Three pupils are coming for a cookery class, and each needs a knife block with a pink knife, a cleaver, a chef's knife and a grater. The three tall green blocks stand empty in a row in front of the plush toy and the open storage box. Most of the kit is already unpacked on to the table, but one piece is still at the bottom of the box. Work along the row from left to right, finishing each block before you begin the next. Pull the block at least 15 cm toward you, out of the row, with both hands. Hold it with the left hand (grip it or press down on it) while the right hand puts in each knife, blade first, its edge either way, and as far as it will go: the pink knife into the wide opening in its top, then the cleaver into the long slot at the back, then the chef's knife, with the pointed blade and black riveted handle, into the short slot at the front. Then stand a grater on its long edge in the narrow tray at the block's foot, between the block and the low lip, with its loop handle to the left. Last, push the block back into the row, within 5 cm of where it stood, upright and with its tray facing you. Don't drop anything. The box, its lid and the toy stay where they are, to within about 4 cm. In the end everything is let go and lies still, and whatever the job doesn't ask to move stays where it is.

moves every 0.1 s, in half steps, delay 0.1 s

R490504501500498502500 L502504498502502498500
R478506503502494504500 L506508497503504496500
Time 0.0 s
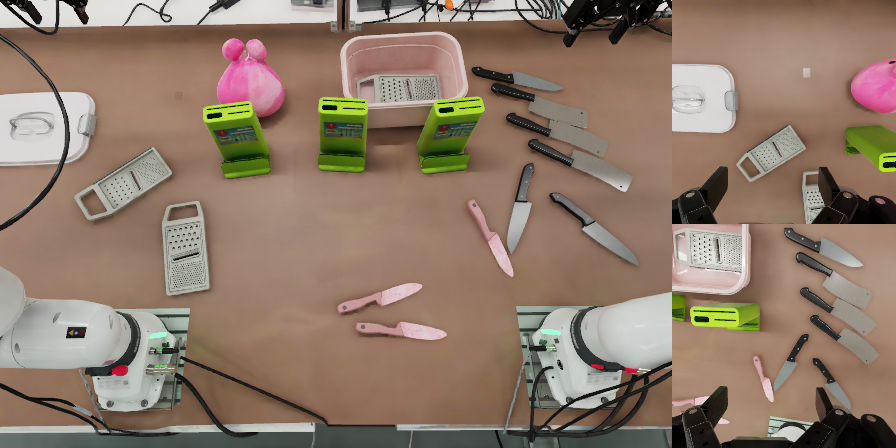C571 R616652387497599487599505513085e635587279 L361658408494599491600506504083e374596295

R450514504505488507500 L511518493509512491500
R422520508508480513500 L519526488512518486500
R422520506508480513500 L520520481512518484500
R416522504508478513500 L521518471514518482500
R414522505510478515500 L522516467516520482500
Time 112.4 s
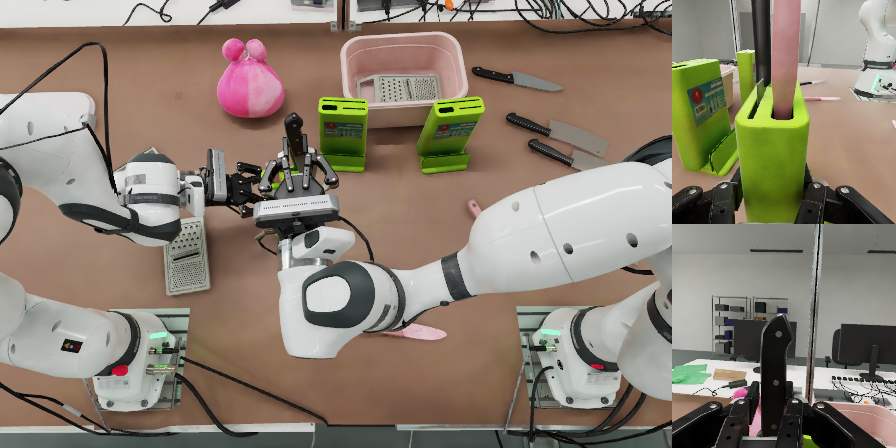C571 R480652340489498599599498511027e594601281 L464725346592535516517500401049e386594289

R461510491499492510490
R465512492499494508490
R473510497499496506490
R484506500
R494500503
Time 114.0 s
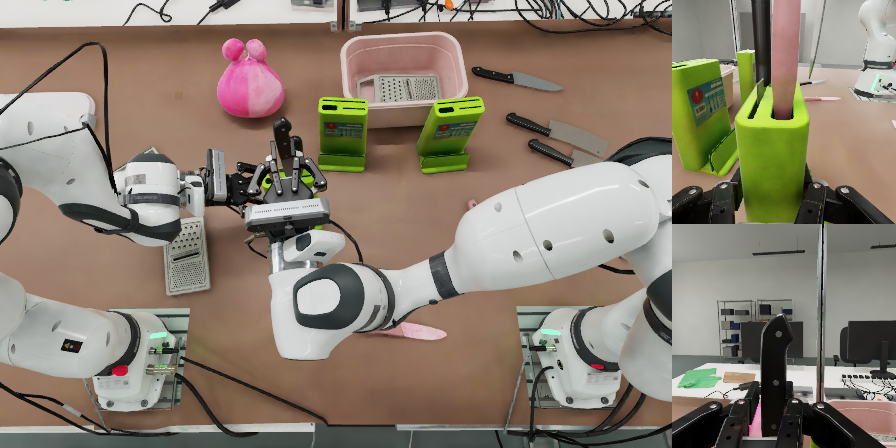C571 R475653339486498599599502514027e592603282 L464725346592535516517500401049e386594289

R504498500
R504500500
R504502500
R504502500
hold
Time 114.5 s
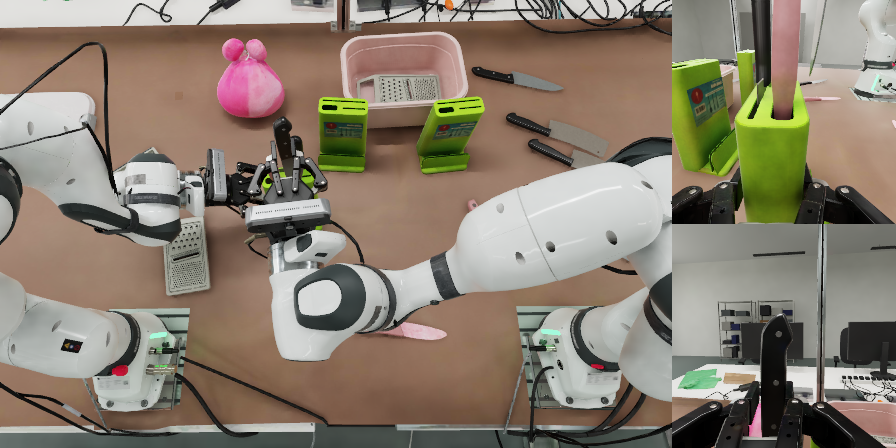C571 R475653338486498599599502514027e592603282 L464725346592535516517500401049e386594289

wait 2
R500502504
R500502504
R502504516
R501504526496500502490
R499504528
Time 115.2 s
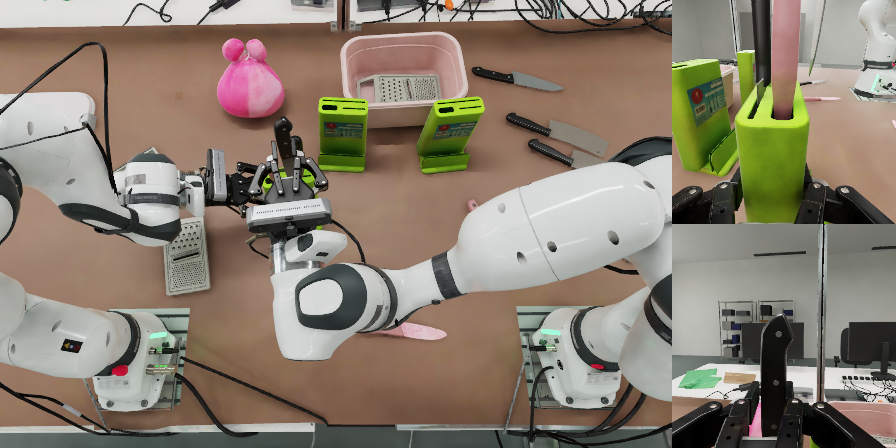C571 R475653339486498599599502514027e592603282 L464725346592535516517500401049e386594289

R499502528
R499500524
R497498521
R496498519499500504490
R494498517
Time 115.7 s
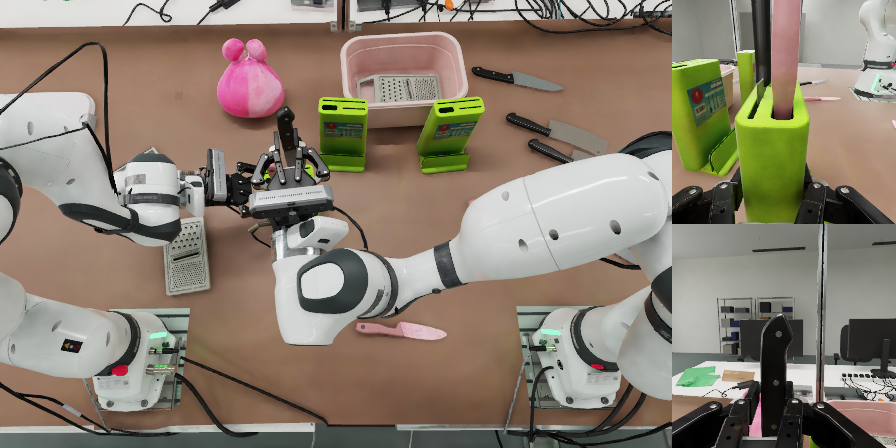C571 R476654344486500599599502514027e593602284 L464725346592535516517500401049e386594289

R494502513
R493506511
R493506507
R493506505
R492504503
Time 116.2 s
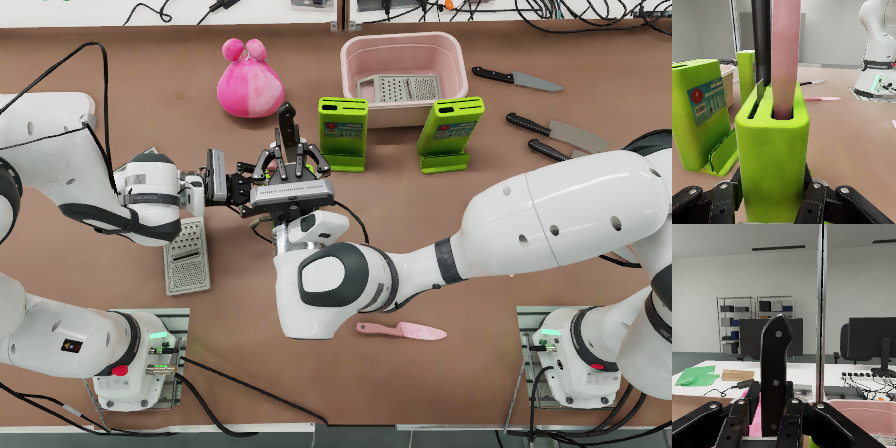C571 R476655346486500599599503514027e594602284 L464725346592535516517500401049e386594289

R492504501
R492504501
R492504501
R492504499
R492504499
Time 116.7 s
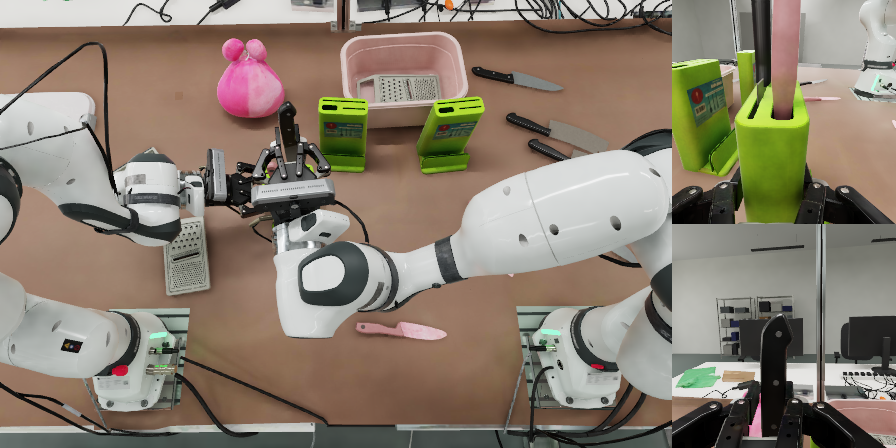C571 R476654346486500599599504514027e594603284 L464725346592535516517500401049e386594289

R492504499
R494502499
R496500500
hold
hold
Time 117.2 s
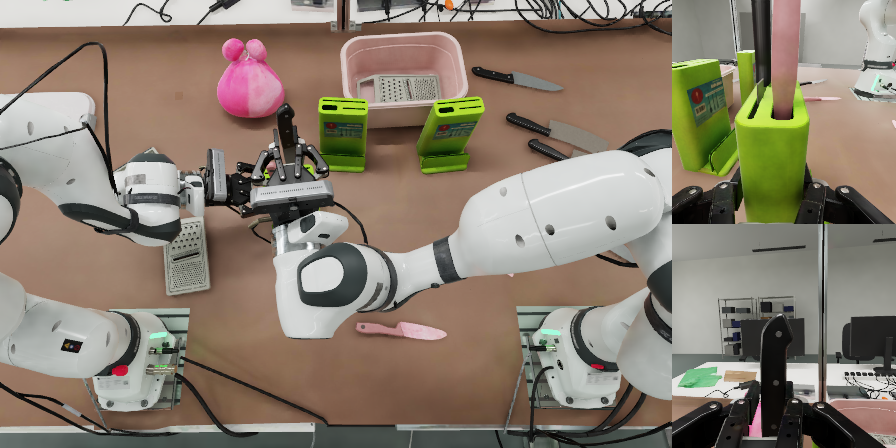C571 R475655346485500599599504515027e593603284 L464725346592535516517500401049e386594289

hold
hold
hold
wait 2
R502502500
R502504500
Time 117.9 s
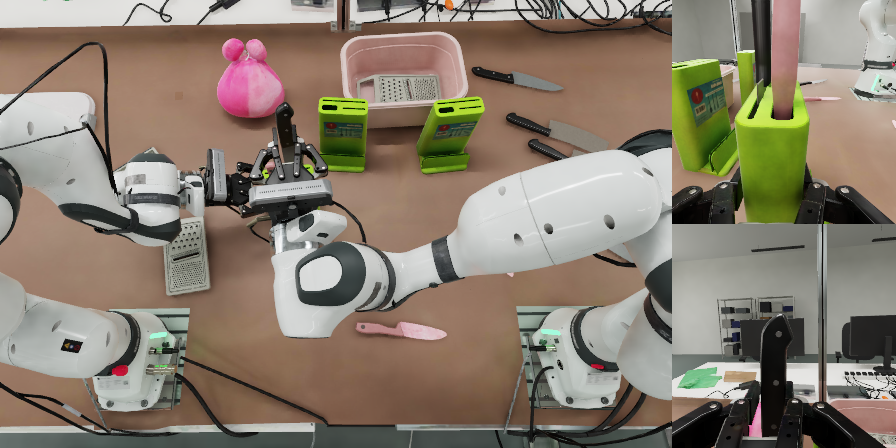C571 R475655346486500599599505514027e593603285 L464725346592535516517500401049e386594289

R500506500
R500508502
R500510502
R500512502
R500508500
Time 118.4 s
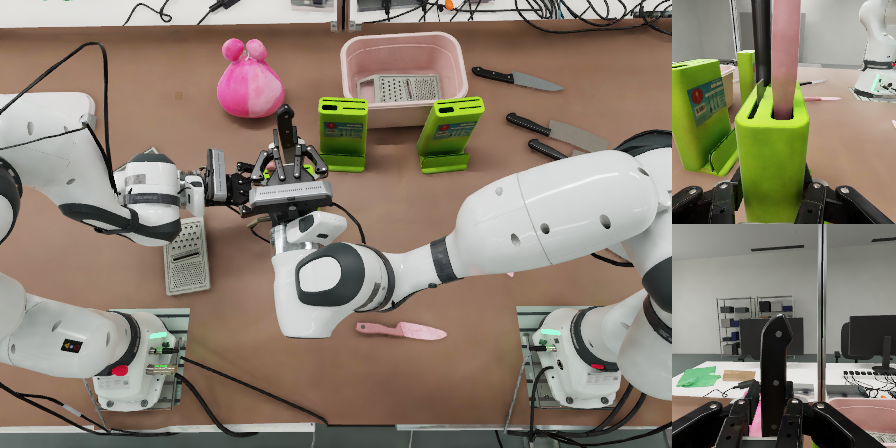C571 R475657346486500599599504514027e592604285 L464725346592535516517500401049e386594289

R500504500
hold
hold
hold
hold
R502506500
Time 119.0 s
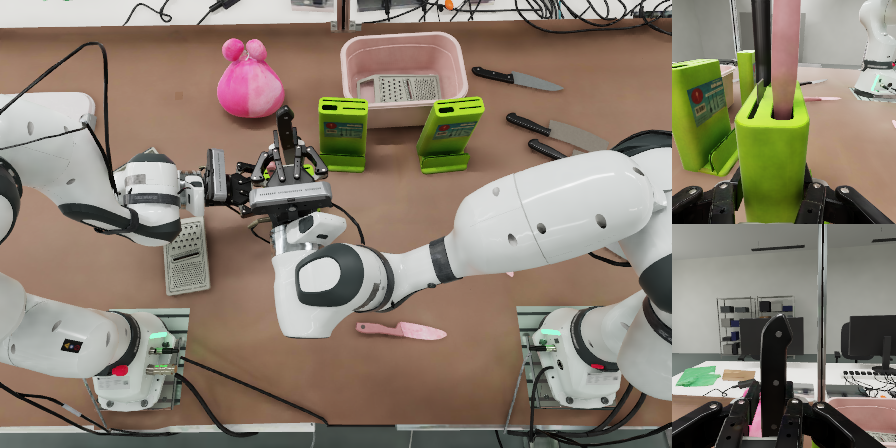C571 R475657346486500599599504514027e592604285 L464725346592535516517500401049e386594289

R502512498502500502490
R502530498
R501548496504500500490
R500570498
R500586500501500496490
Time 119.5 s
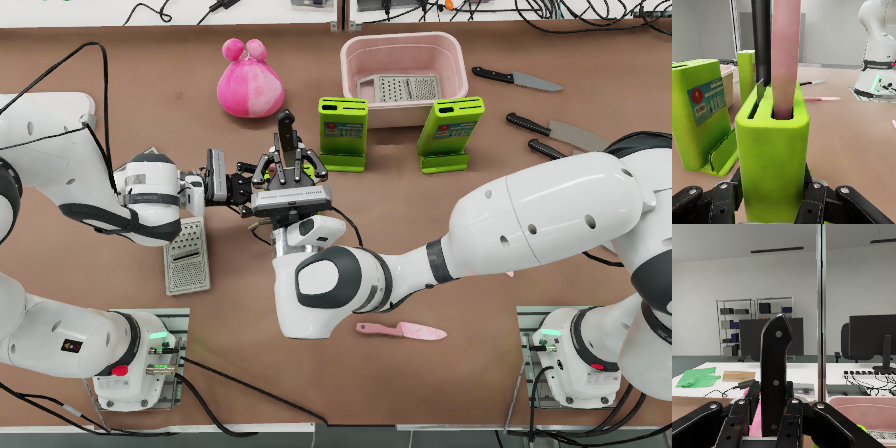C571 R475662346486498599599504514026e589607286 L464725346592535516517500401049e386594289

R498596502
R499598504501500494490
R499594504501500494490
R497584504499500494490
R497566504
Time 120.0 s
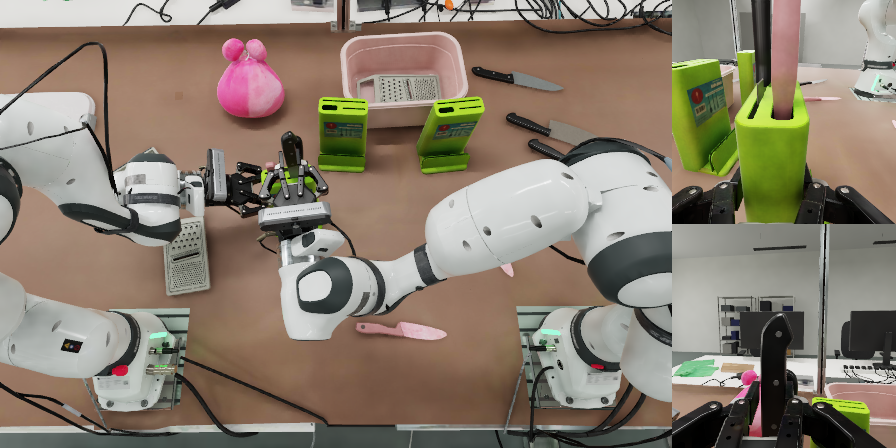C571 R475680347486498599599501514026e583613289 L464725346592535516517500401049e386594289

R495552505500502496490
R497540504
R496534502
R496530502
R498526502498500498490
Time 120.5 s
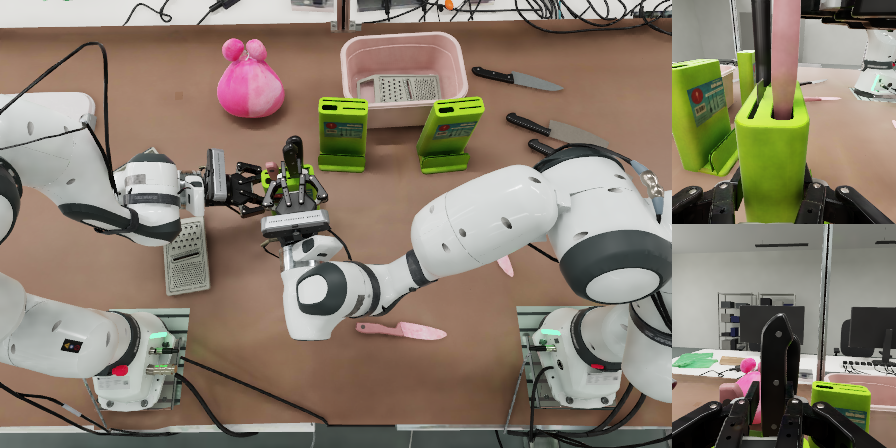C571 R474690347486499599599499514026e579619290 L464725346592535516517500401049e386594289

R498520502
R499518504
R499518504
R499520504
R498516502
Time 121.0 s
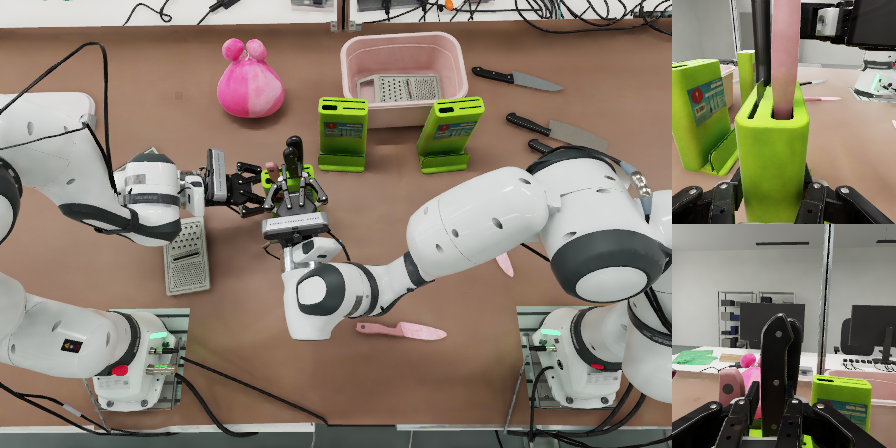C571 R474693347486499599599498514026e578620291 L464725346592535516517500401049e386594289

R498512502
R498510500
R500510500
R500510500
R500510500
R500510500
R500508500
R500508500
R500508500
R500508500
R502508500
R502508500
R502508500
R502508500
R502508500
R502508500498500498514
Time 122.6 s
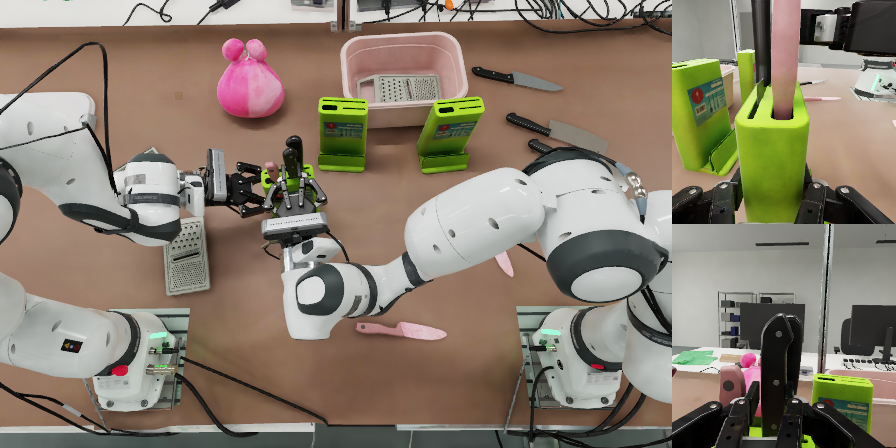C571 R474693348486499599599498514026e577621291 L464725346592535516517500401049e386594289

R502508500498500498511
R502508500498500498511
R502506500500500498506
R500496502
R500482502
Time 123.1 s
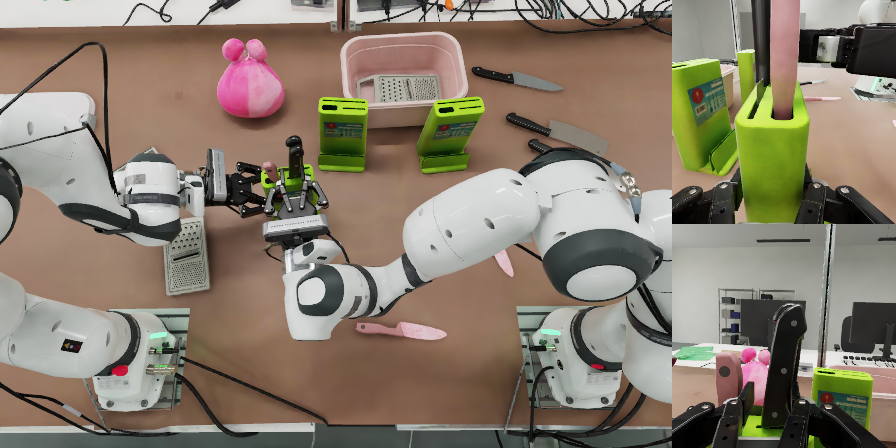C571 R474697347486500599599497514037e577622291 L464725346592535516517500401049e386594289

R499478504
R500480502
R502484500
R502488500
R504490498
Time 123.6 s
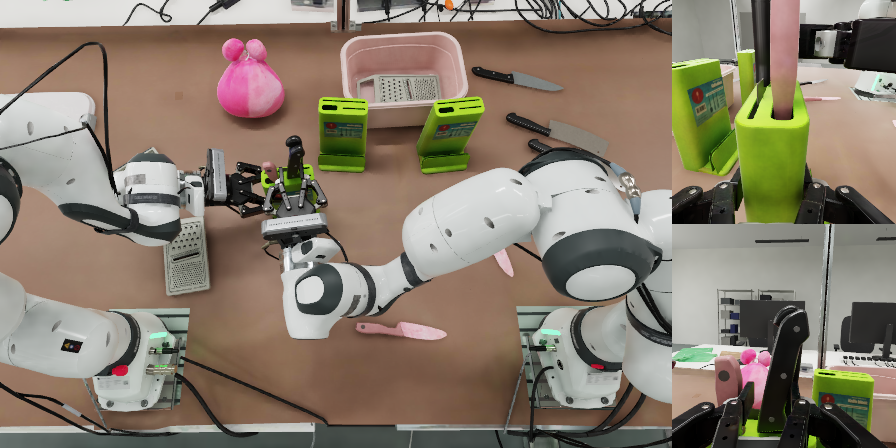C571 R473695348486500599599498514037e577622291 L464725346592535516517500401049e386594289

R504492498
R504494498
R504496498
R505498491
R506500483
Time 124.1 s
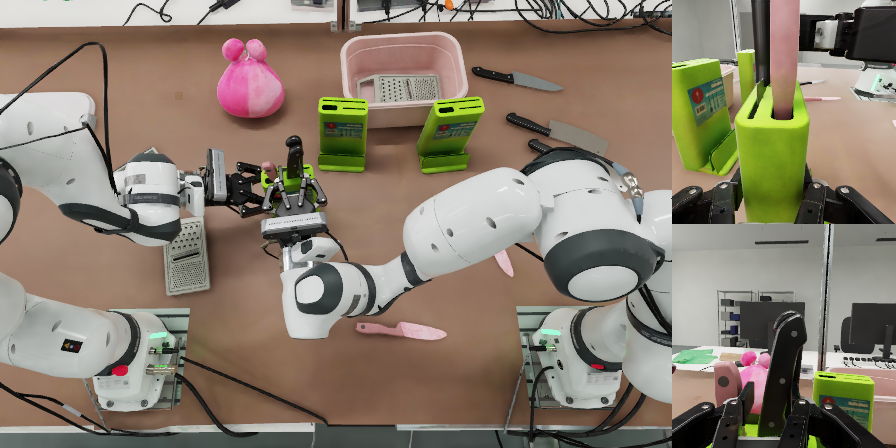C571 R473694348486499599599498514037e577621290 L464725346592535516517500401049e386594289

R510500465
R512500448500500496500
R516500437493500493500 L502500500500500500523
R520500431488500487500 L502500500500500500523
R523496441481498480500 L502500500500500500523
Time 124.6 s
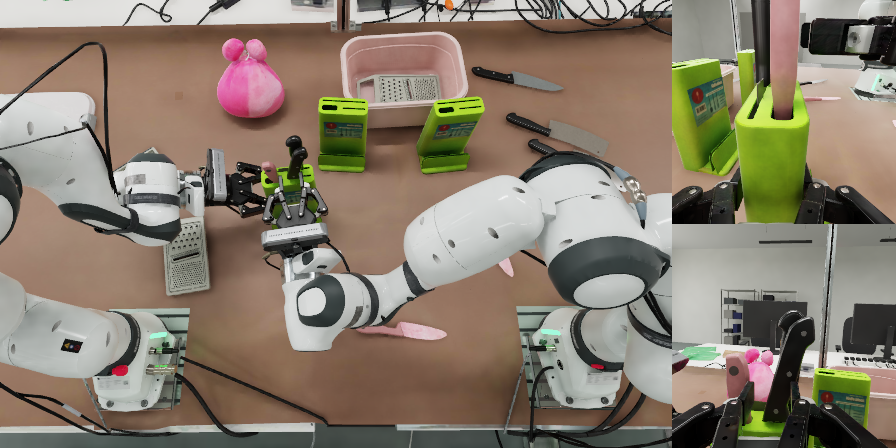C571 R474695340484501599599496516037e578619288 L464725346592535516517500401052e386594289

R525494455474494473500 L500500500500500500519
R526494469468490468500 L491502495500500500507
R530494482463488464500 L483502494
R535492490461486463500 L465496490
R539492493461484465500 L444488485
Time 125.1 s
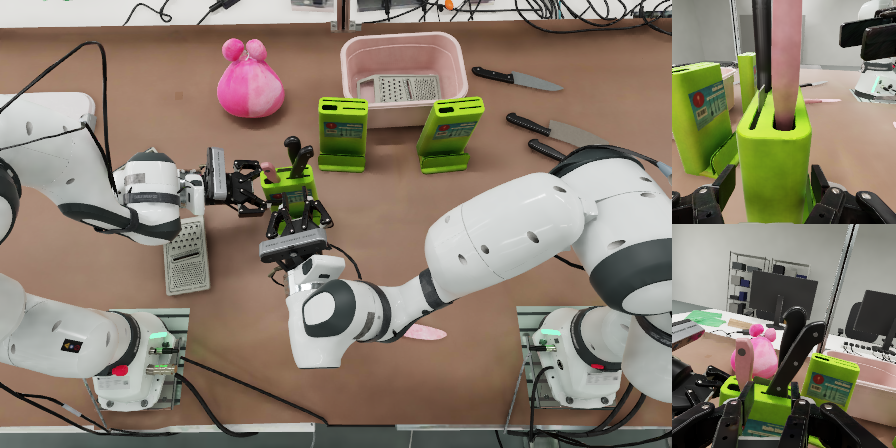C571 R477694332482523596595480523037e586610286 L464724347593534516517501401071e385593288

R541494493464482466540 L419480478500502502500
R543496493464482468540 L400474470500504504500
R535498492473486477540 L414474470
R532496494475488481534 L411472469503504506500
R529500492475486481521 L411474465505508507500
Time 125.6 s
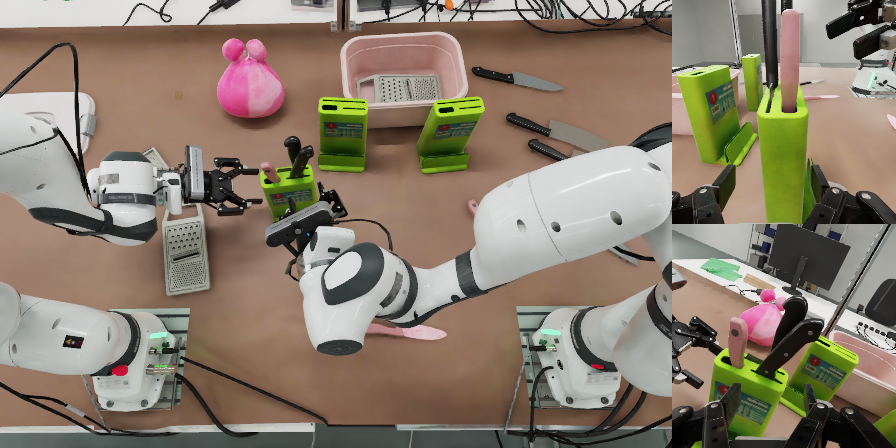C571 R484693332480547586587468538080e599600286 L450720346592536516515505401071e380590281

R527500493473486481509 L409476465507510509500
R528496499473486481500 L401478468509512511500
R528494501476484483500 L399480468512512513500
R526494501476484485500 L397480468514514514500
R520494500483488490500 L424486473509510511500
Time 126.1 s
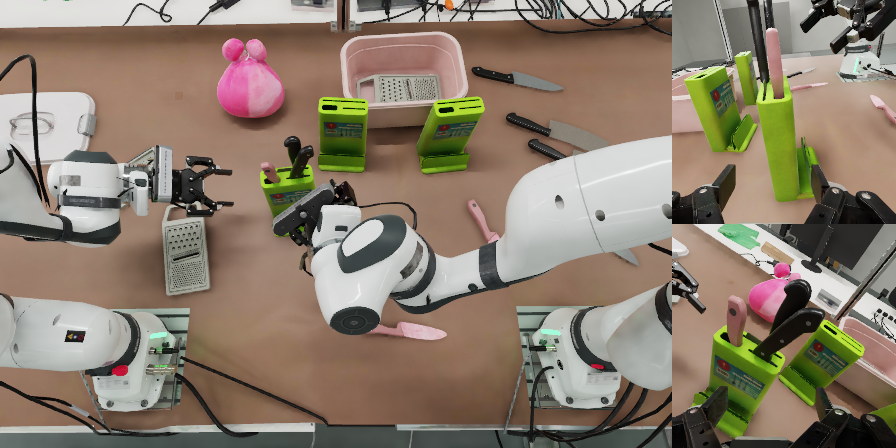C571 R488694332479561576579465550085e606595284 L434717343590541512507514401071e376588273

R518496500481488490500 L424488473509512511500
R518500500479484491500 L420490472512514513500
R518500502476482489500 L406492471514516516500
R515496504483486492500 L425492479511512511500
R513496506483484494500 L423492479512514513465
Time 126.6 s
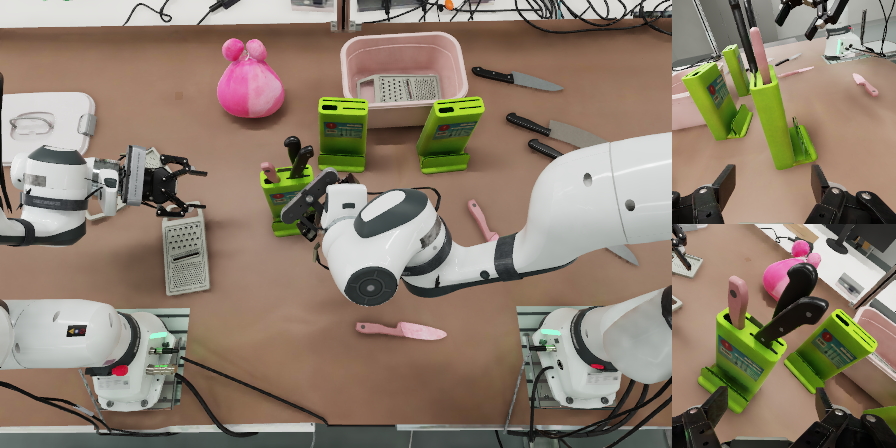C571 R491695333477572565571467562085e611593282 L420715341587548508498522402071e373587265

R511500505479482497500 L419496478512518515465
R511502507477478495500 L409498479514520518465
R512504515477476497500 L398496487514520518480e474500469
R510504517478474501500 L394496493515522520495
R508506515478474503500 L401496494515522520500
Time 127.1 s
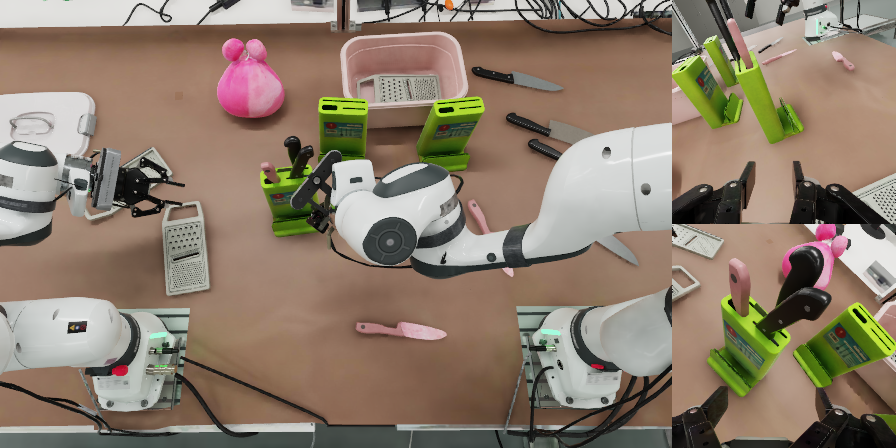C571 R494698335471582549559475577085e615591282 L402715338582558503482529406036e369587259

R506506515480474504500 L405500498513524521500
R502504516483474506500 L403504500513526523500
R500504514483472508500 L402508502513526525500
R496504515483472510500 L398512505511526525500
R494504517484470514500 L396514505511526525500
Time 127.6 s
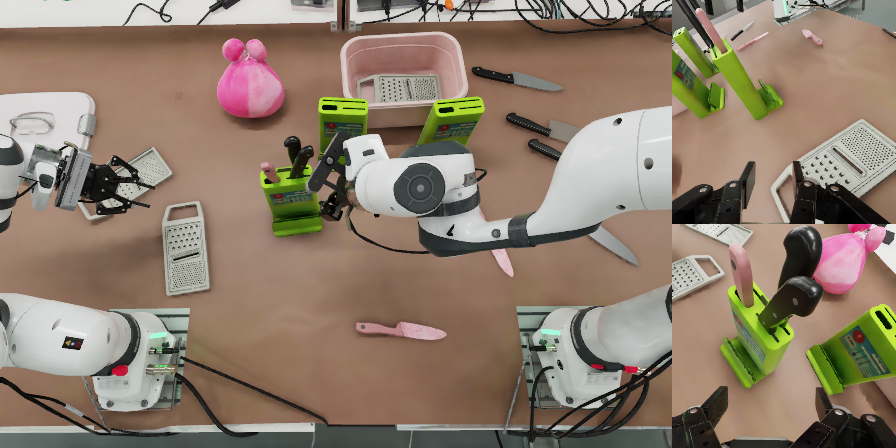C571 R496700339463586536547484587085e618591285 L387715337575566496466532412036e362588256

R490506517482470516500 L392516507511526527500
R485504510486478514500 L420512508508518519500
R481502510484478516500 L419512510508518519500e455510498
R479498509484476518500 L412516509508520519500e451514498
R479496513483472522500 L397518511509522523500
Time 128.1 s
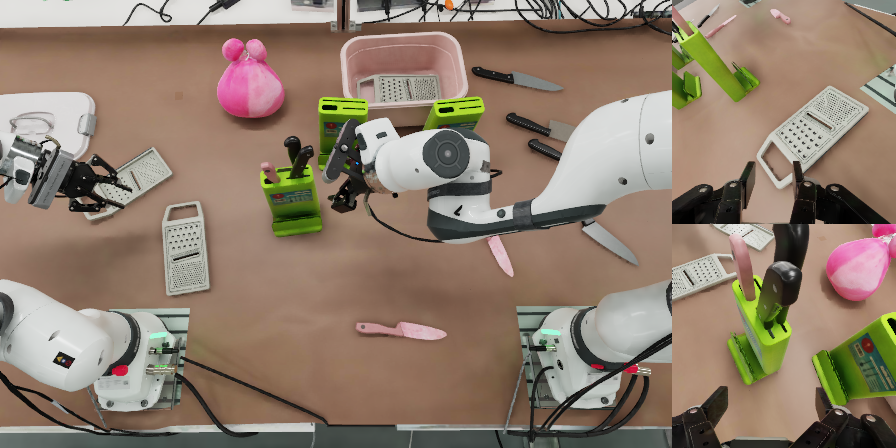C571 R499702342454585524532491594085e623593293 L370718337564576488449531420036e354589256

R479492511484478520500 L419510512506516517500
R480488515485478524500 L415512515506516517500
R479484513485476526500 L409516513504518520500e452516504
R482480514485472528500 L395520515505520522500
R481478512487478526500 L416512519506514515500
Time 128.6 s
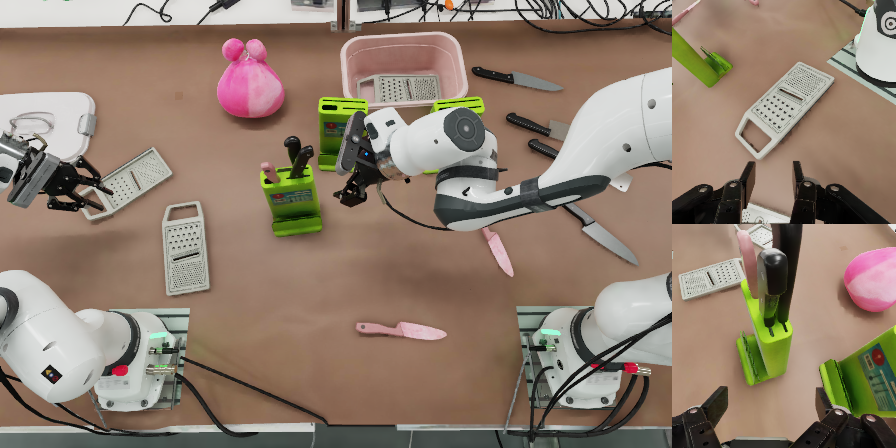C571 R500704345446583514520497598085e630598304 L357721337556581483439527426036e348591258

R484472514490478530500 L414514521504512518500e448520502
R486466516490476532500 L408520520504514520500e447522509
R492464517492472533500 L396526523503516522500
R490462515492478529500 L418516524502510516500
R494460519494478533500 L417522528498510518500e433534508
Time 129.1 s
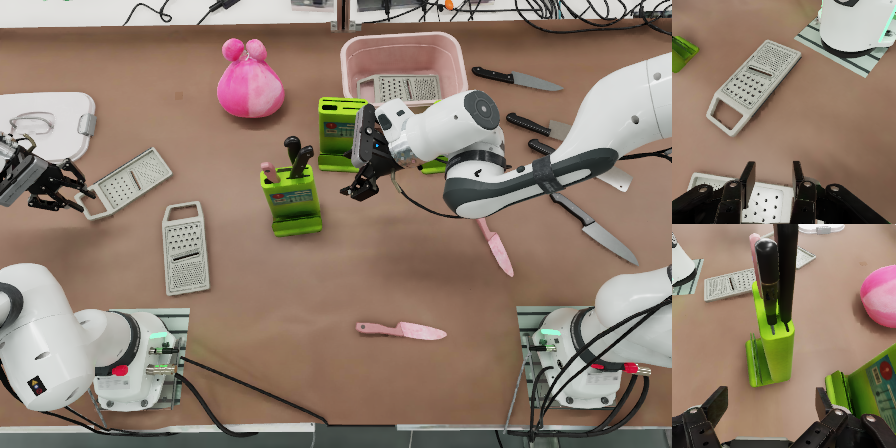C571 R502705348436576502506502600085e642608317 L343726338546586478429520432036e341595262

R499456520494478535500e599604580 L409530529497512523500e423542512
R500454520497476537500 L405536534495510525500
R505450522497478539500 L418544538497508521500
R504450520497480537500 L428548537496506519500e407562518
R504450518496484535500 L436546536496504519500e413562515
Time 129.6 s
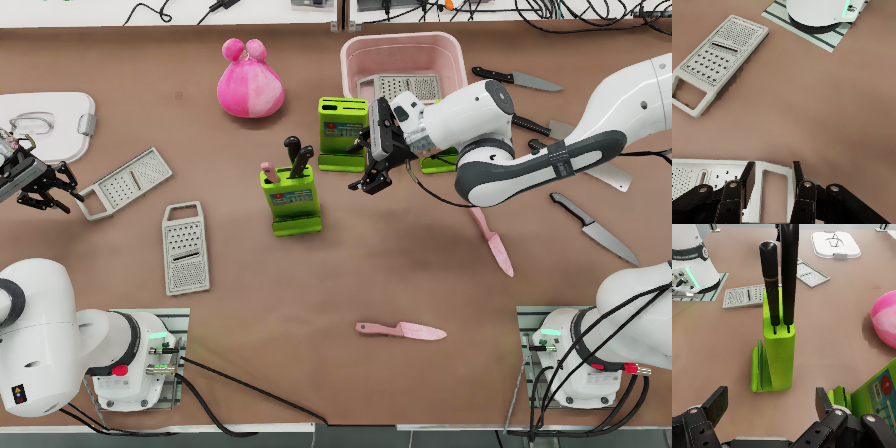C571 R504704350426567493492501600085e653621327 L331735339531590470421507439036e331600266

R502452516498488529500 L448534537498502514500
R500452514497492525500 L456530534499498510500
R499454512499494520500 L457526528499498508500
R500456514500496516500 L457522526499498510500e452542502
R500458514500496514500 L457516526499498510500e456538499
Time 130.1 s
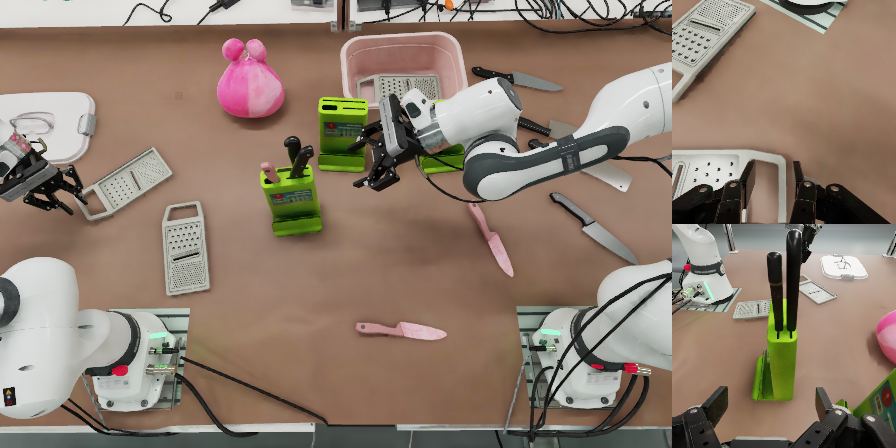C571 R504703350421561489487501599085e660630331 L330742340528590467420503440036e323607268

R502460516499498512500 L461514525501498510500
R502460516499498512500 L461510525501498508500
R502460518499498512500 L461510523501498508500
R502462518499500512500 L461510523501498508500
R502462518499500510500 L461508523501498508500e473526497
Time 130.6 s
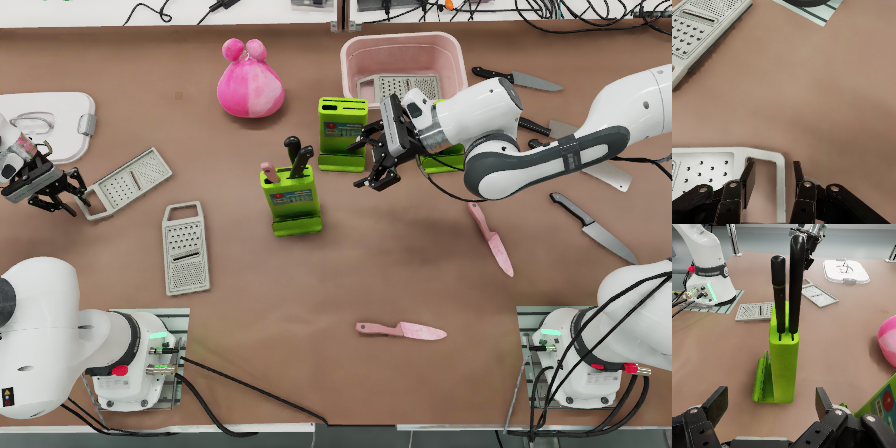C571 R504702350420559488486500599085e662632332 L330745341528590467420503440036e319610268

R502468516497500510500 L461504523503498510500e475524497
R501478512497500506500 L461500523503496508500
R497488506 L461496523503496508500
R494498501 L460492521503496508500
R492502499 L458492519501496508500
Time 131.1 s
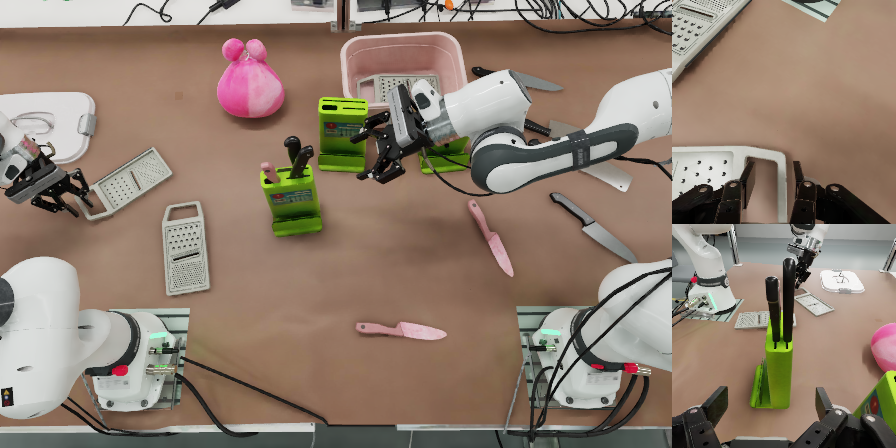C571 R505698352418556488486501599085e666636332 L330746341528590467420503440036e317612268

R494504499 L458492519501496508500
R494504499 L466492516503498506500
R494504501 L479494513
R496504500 L493498507
R498504502
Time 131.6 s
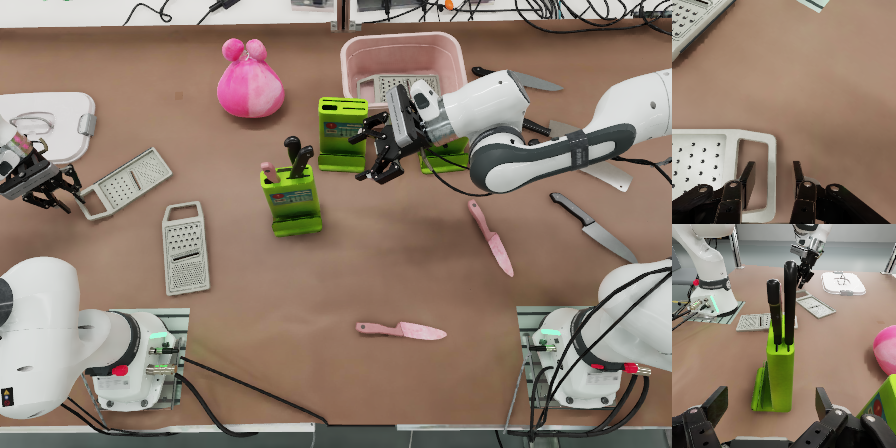C571 R504697352418555487485501599085e666637333 L324745344525591468421500439036e316613268

R502506504 L504498500
R504506503 L504498498
R504506503
R504506503
R504504503 L501500496
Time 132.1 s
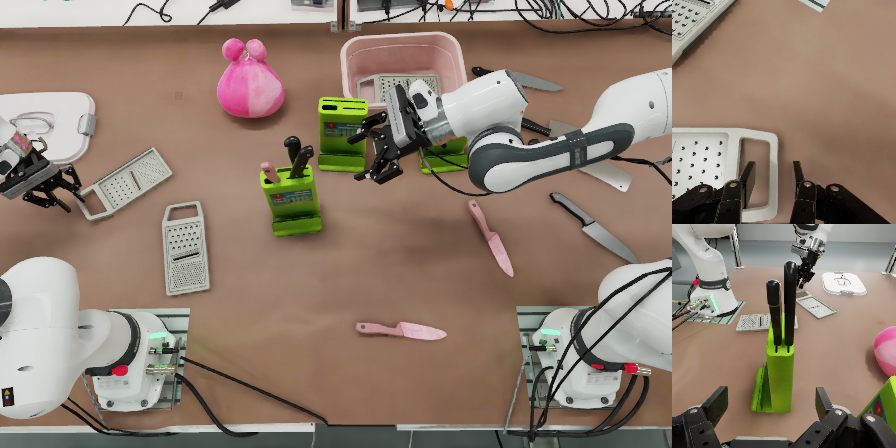C571 R504698352418555487485501599085e665637333 L325745344525591469421501439036e315614267

R502502502 L501500496
L501500496
L501500496
L501500496
L501500496
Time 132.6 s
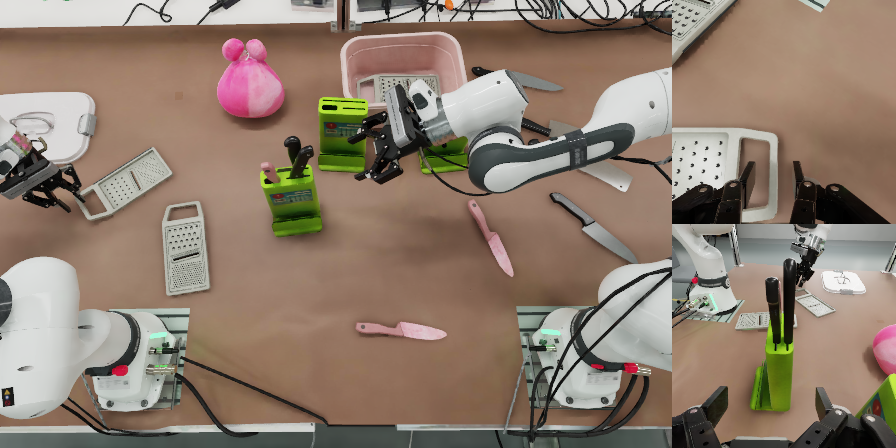C571 R504698352418556488485500599085e665637333 L325745344525591469421501439036e315614267

hold
hold
hold
hold
hold
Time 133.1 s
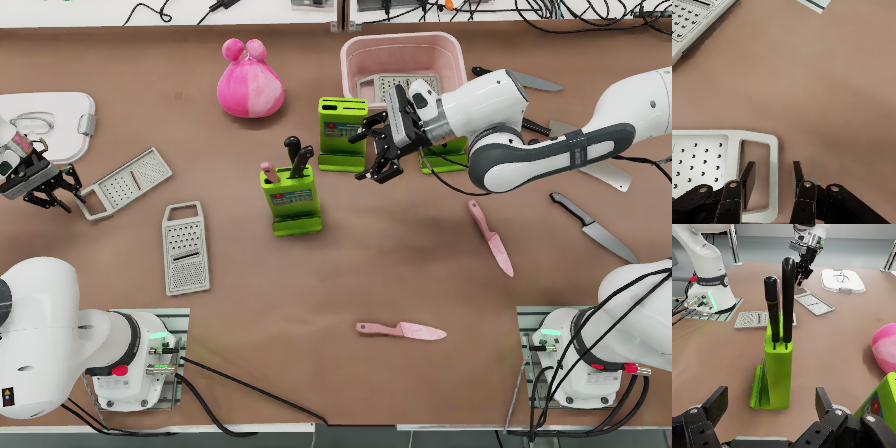C571 R505698352418557488486500599085e665636333 L325745343526591468421501439036e315614267

L500500500
L504502500
L504508500
L502514500
L500514502
L499520504
L499524506
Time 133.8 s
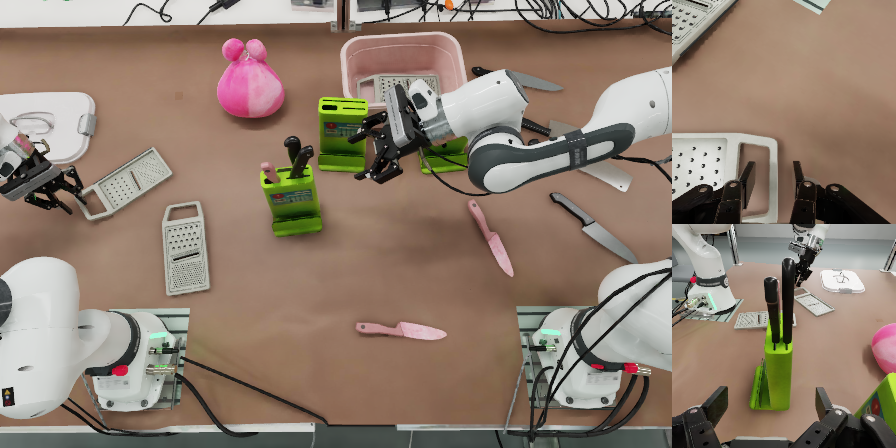C571 R504698352418556488486500599085e665636333 L326746343525591468420501440036e315614267

L499524506
L501528508e481524508
L503530510e479526509
L505528511
L508532513
